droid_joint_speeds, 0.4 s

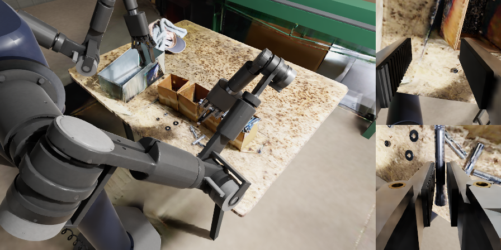R joints -50 79 91 -90 48 132 1, 476 -218 142, -12 46 -88, 36 -81 -47, 10. L joints -135 -113 112 -100 -16 138 -69, 501 153 204, 6 -23 -97, 41 -88 23, 43. Camera 9 -657 766, 46 52 -72, 75 -67 0

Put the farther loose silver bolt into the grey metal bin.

[-0.09, 0.54, 0.03, 0.10, -0.09, -0.21, 0.46, 1.00, 0.01, 0.00, 0.61, 0.18, -0.42, -0.65, -0.35, 0.52]
